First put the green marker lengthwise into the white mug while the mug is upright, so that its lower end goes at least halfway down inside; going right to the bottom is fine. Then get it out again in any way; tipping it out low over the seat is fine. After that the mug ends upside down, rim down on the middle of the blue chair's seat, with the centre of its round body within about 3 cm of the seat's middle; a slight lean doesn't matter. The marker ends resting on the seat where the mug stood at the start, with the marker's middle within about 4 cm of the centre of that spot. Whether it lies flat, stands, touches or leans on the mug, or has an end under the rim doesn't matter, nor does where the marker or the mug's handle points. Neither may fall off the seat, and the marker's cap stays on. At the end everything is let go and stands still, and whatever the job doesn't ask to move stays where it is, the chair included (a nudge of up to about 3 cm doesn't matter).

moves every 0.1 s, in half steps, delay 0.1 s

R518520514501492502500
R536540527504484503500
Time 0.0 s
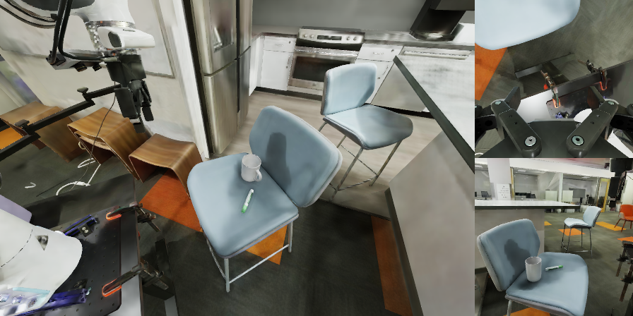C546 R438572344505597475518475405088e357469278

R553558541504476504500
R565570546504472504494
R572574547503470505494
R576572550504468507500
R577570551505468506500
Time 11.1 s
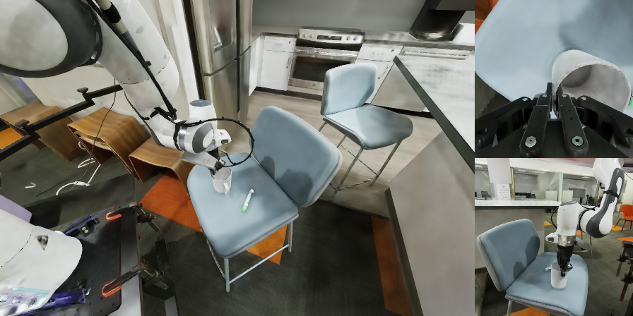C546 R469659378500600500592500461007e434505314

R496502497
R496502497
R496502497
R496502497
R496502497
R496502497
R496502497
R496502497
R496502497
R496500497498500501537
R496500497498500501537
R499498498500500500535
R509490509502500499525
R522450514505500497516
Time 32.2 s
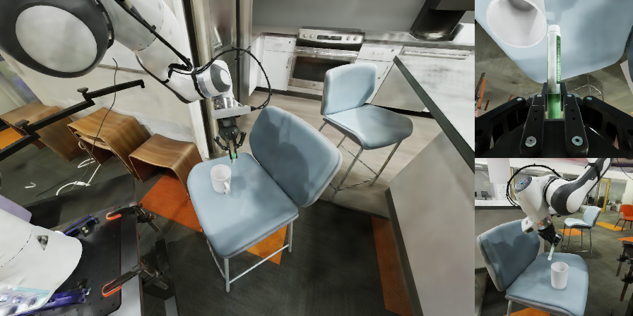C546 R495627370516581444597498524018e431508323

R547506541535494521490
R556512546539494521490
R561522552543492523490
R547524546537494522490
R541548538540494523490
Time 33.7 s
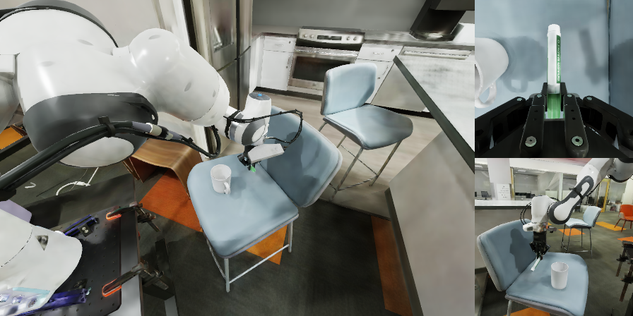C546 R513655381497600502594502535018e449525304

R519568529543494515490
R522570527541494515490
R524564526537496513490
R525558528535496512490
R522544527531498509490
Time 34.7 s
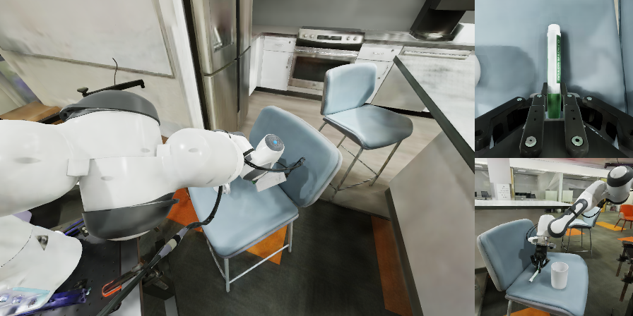C546 R515678384484594531591502541018e455552294

R515510513513500503490
R515506513513500503490
R514508511511500504490
R512512507511500504490e495520509
R510510506509500505490e497516508
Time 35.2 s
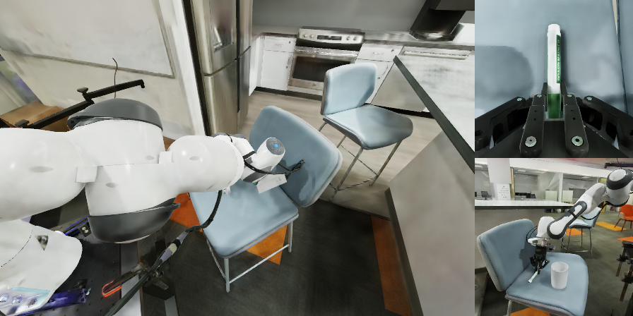C546 R515680385484593534591501541018e455555294

R511508504507500501490
R511506504
R511504504
R511504504
R511504504
R511504504
R511504504
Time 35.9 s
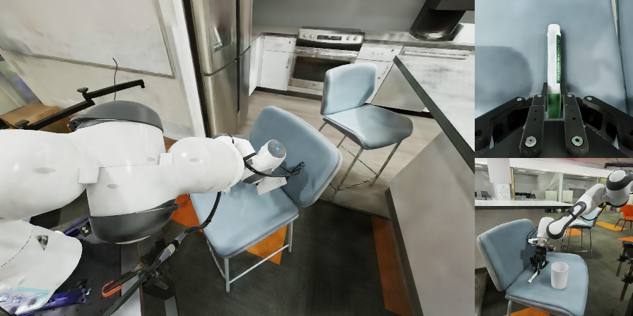C546 R515681385483592536591501541018e455556294

R511504504
R508504503
R505504502
R504502500
R504502500
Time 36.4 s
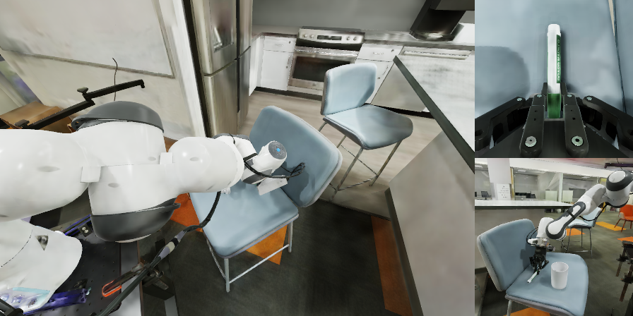C546 R516681386483591537591500541018e455556295

R504502500
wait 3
R502502499501500502527
R502500499501500502527
R501498497500500500527
R500494500498500501517
R501450488501500502508
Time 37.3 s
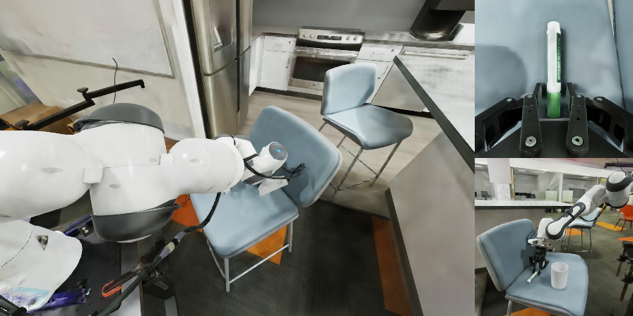C546 R517682385484591537591500541040e455556294

R504406476
R486380453507498505500
R460364433514496511500
R430382416519492515500
R408404409522490518500e500400355
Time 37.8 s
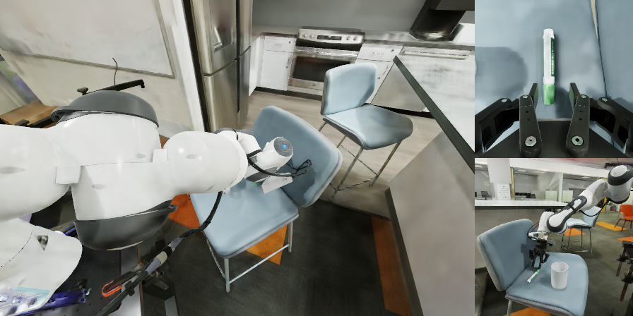C546 R519670382484590541592498540045e456549288

R396424411524490517500
R412442439518492514500
R413450445519492511500
R412454448521490512500
R411454446525490510500
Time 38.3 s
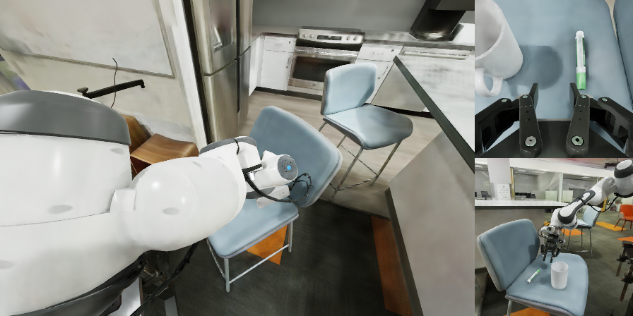C546 R508663369474582551590501543045e456541268

R426456454520492508500
R435460459520494508508
R442462468519494506508
R444466476519492506506
R448468481517492507500
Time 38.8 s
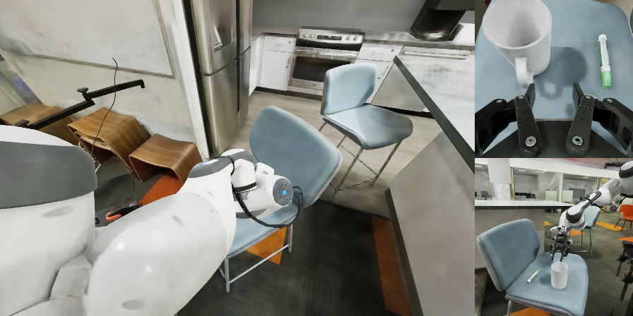C546 R499662359469575558589501545053e453541255

R455468486516494505500
R461466488514494506500
R464464491514494506500
R468464494512494505500
R468464494512492505500
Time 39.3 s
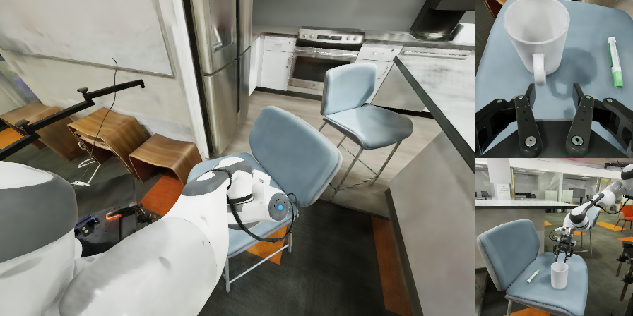C546 R494662356468571562589501545053e451542249

R467464492512492505500
R468464494512492505500
R473464495509494505500
R477464498509494505500
R479462502508494503500
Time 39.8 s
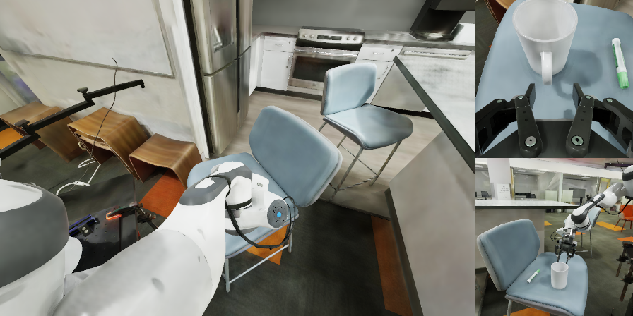C546 R492662354466569564589501546053e450543246

R479462503508494503500
R479462503506494504500
R481464503506494504500
R481464503506494504500
R483464502506494504500
R483464502506494504500
R483464502506494504500
R483464502505494502500
R482464500505494502500
R484470499505494502500
R485476496504494503500
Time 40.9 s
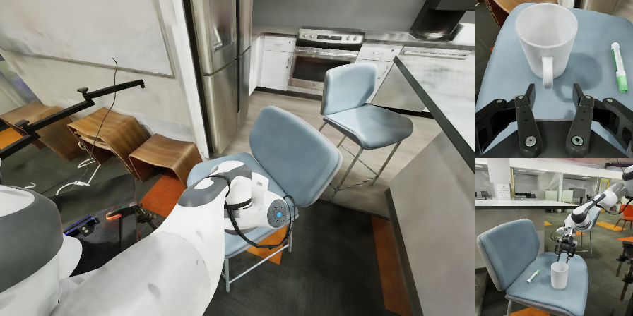C546 R492661355466568565589500546053e450543245

R485478496503494501500
R487478497
R488478499
R487478497
R487478497
R487478497
R487478497
R487478497
R489482496
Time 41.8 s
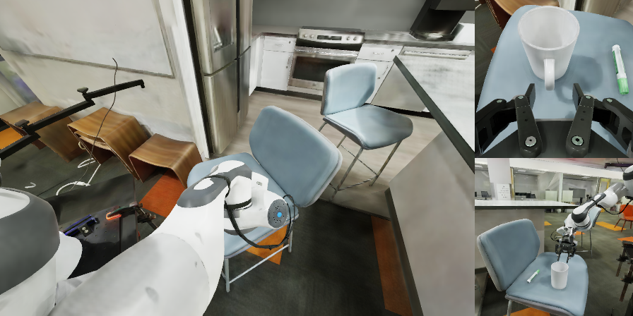C546 R491660355465567565588500547053e450543244

R493488495
R495494494
R497498495
R498500496
R500502496
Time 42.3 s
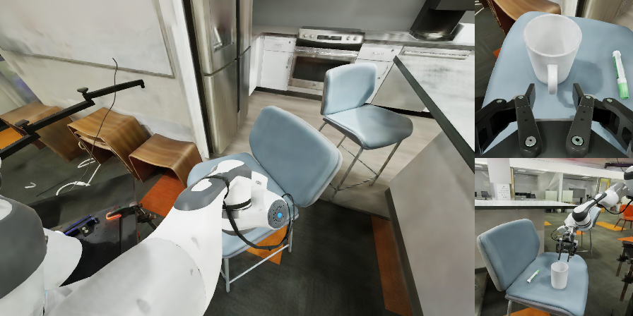C546 R490657355464566566588500548053e449543243

R500502496
R502502495
R502502495
R501504497
R501504497
R501504497
R501504497
R494518510
R486532525
R479548539
R478560551
R487556546499504498493
R499548538499506498493
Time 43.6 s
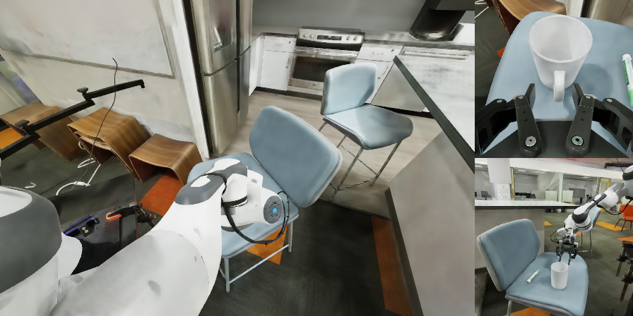C546 R486660357461566565586501551053e450543245

R509538527499506498488
R516532519498506496493
R519528515498506496460
R518526514498506496462
R516526514498506496466
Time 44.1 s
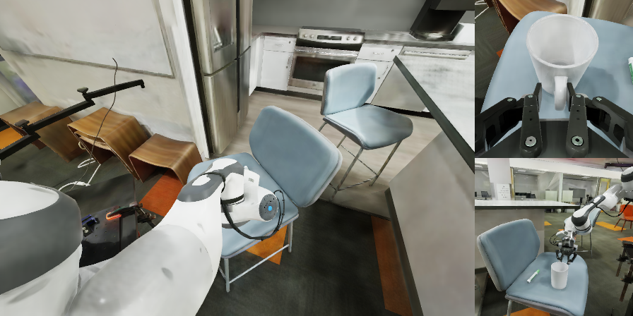C546 R484663361461566565586501551030e451546247

R512526514498506496475
R508526516499506498483
R507526514499506498484
R507526514499506498484
R507526514
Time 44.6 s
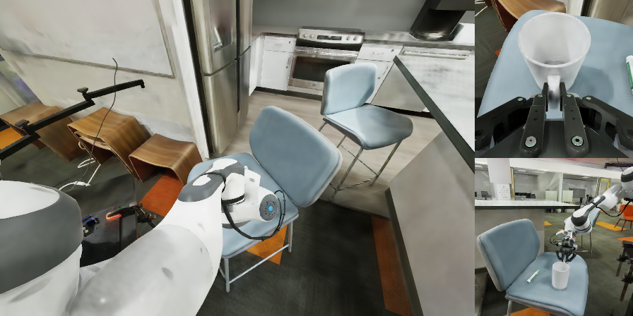C546 R484663361462566565586501551016e451546247

R507526514
R507526514
R507526514
R510496511493504495490
R510466506484504490490
R512454505471504483490
R513442505460502477490
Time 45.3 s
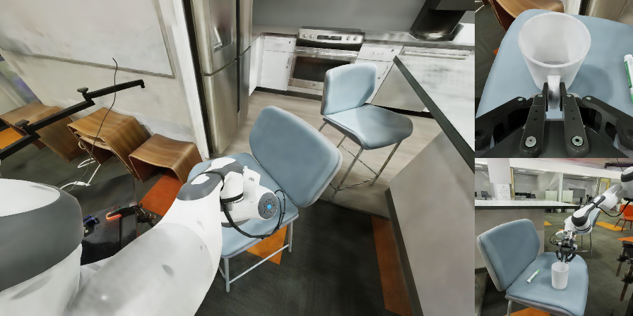C546 R485663362464568564587500549016e451544249

R508438498452500475490
R504436494446500473490
R505438491444500472490
R505442487443502470490
R507444488442504468490
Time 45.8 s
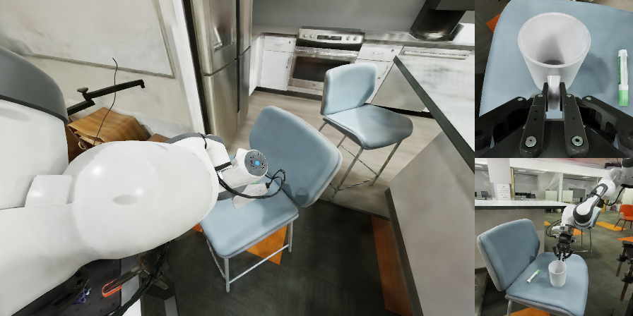C546 R486657365474586545587501549016e452525264

R510448488444504468490
R511450490446504467490
R513454489447504466490
R513460491448506468490
R512464492449506469490
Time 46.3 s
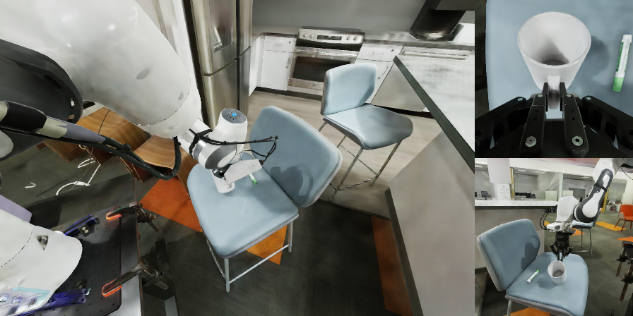C546 R486653366489598517587501550016e445508288

R511468495447506470490
R514472497447506470490
R519476502447506468490
R519480506447506468490
R520484508448506468490
